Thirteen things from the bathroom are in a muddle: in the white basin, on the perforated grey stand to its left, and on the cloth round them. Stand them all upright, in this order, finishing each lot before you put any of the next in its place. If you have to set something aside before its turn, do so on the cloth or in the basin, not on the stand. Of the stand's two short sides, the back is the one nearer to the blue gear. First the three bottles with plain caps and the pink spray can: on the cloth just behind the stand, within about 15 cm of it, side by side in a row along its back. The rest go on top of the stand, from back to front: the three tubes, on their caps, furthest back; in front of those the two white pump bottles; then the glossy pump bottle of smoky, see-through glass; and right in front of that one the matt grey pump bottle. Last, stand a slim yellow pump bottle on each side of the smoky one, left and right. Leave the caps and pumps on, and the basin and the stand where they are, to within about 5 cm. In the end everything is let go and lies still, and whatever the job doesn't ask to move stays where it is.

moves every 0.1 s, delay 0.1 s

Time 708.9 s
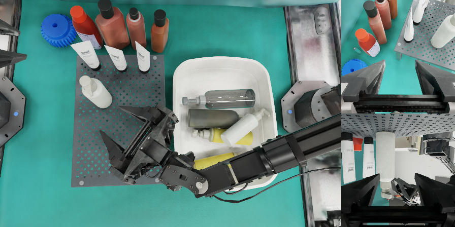C579 R478623266424538553443499418056 L435612304566571525537499407046

R523514506500479498500
R526515505500478497500
R530516505500478496500
R532517505499479495500
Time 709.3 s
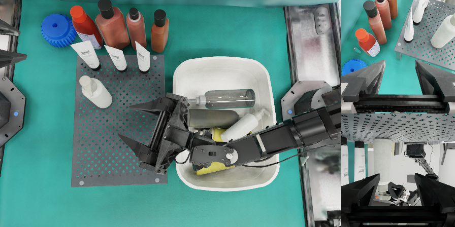C579 R486626265413539530468500405056 L435612304566571525537499407046

R536519505499479493500
R539520504500479491500
R542521504501480490500
R544522503501481489500
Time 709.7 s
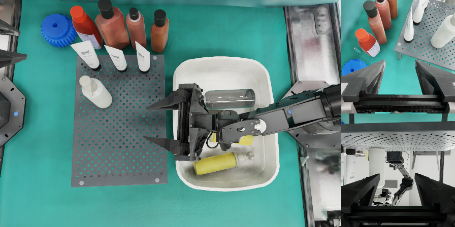C579 R498629265410544505494500400056 L435612304566571525537499407046

R533519503501488491500
R534520504502489490500
R538520503502488488500
R534519504501489489500
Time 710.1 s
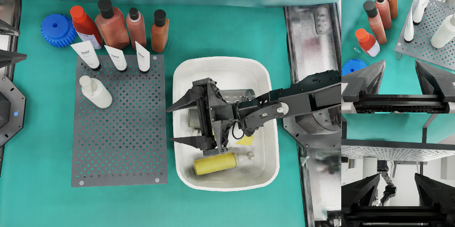C579 R511632265415552490513501401056 L435612304566571525537499407046

R536519504502490488500
R540520504502490487500
R536520503502491487500
R537521504504492486500
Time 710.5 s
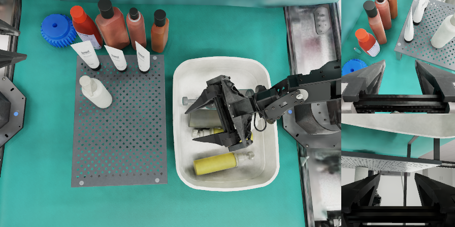C579 R523635265424561479528502404056 L435612304566571525537499407046

R541522503505491484500
R536520504504493486500
R538521505505492485500
R541522504506492483500
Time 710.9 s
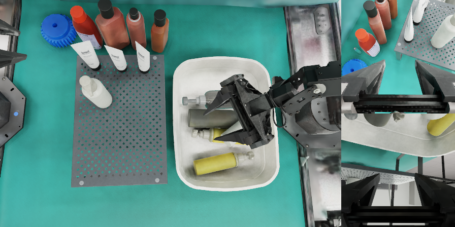C579 R536637266435572475539504408056 L435612304566571525537499407046

R534520503504494485500
R533519503505494486500
R533520504505494485500
R532520504505495485500
